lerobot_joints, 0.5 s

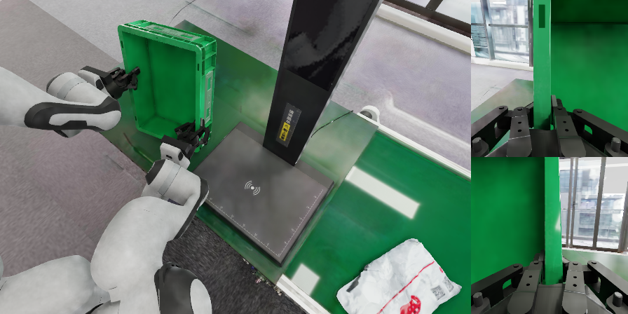R joints 68 60 -18 -77 -121 128 108, 607 379 160, 97 25 4, 25 -97 2, 7. L joints 62 17 -22 -123 -140 139 113, 579 651 258, 95 23 -19, 24 -97 3, 7. Camera 278 -47 878, 36 29 -89, 62 -78 0
{"right_j1.pos": 67.6, "right_j2.pos": 59.7, "right_j3.pos": -18.3, "right_j4.pos": -76.6, "right_j5.pos": -121.4, "right_j6.pos": 127.9, "right_j7.pos": 107.5, "right_grip.pos": 9, "left_j1.pos": 61.9, "left_j2.pos": 16.7, "left_j3.pos": -22.0, "left_j4.pos": -123.4, "left_j5.pos": -139.9, "left_j6.pos": 139.0, "left_j7.pos": 113.1, "left_grip.pos": 9}

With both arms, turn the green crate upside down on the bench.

{"right_j1.pos": 68.9, "right_j2.pos": 62.5, "right_j3.pos": -19.0, "right_j4.pos": -76.0, "right_j5.pos": -123.3, "right_j6.pos": 122.7, "right_j7.pos": 112.2, "right_grip.pos": 0, "left_j1.pos": 63.6, "left_j2.pos": 14.6, "left_j3.pos": -21.0, "left_j4.pos": -128.6, "left_j5.pos": -143.1, "left_j6.pos": 129.6, "left_j7.pos": 117.8, "left_grip.pos": 0}
